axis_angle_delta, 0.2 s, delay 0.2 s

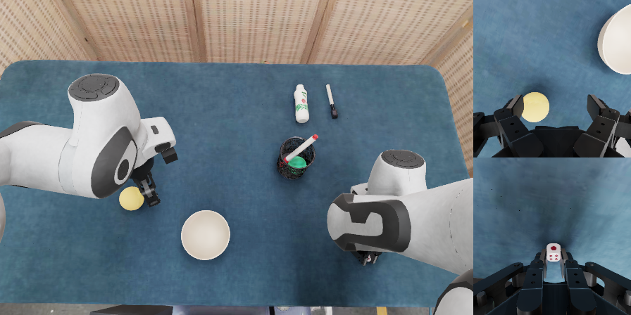R 251 -340 25, -45 -14 -88, 29 -96 0, 16. L 356 201 126, -17 -2 -98, -83 -53 15, 79. Camera 173 -14 830, 36 2 -93, 8 -100 1

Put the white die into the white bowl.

right position: 0.1 1.0 3.3; rotation: 0.01 -0.70 -0.71 1.8; gripper: 0.0
left position: 0.7 6.5 -1.7; rotation: 0.22 -0.05 0.97 11.5; gripper: 8.5
